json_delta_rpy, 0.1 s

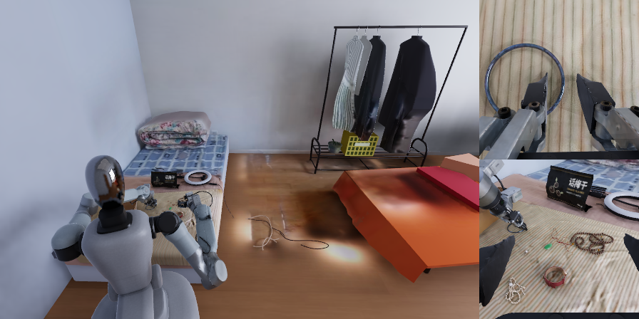R 418 -326 252, 93 26 -26, 27 -96 0, 92. L 708 -96 12, 48 -14 -86, -28 -96 -1, 25. Camera -924 -256 1275, 82 -29 -49, -33 -94 0

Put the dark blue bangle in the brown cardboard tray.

{"left": {"position": {"x": -0.9, "y": -0.1, "z": -0.9}, "rotation": {"roll": 0.0, "pitch": 0.0, "yaw": -0.4}, "grip": 0.16}}
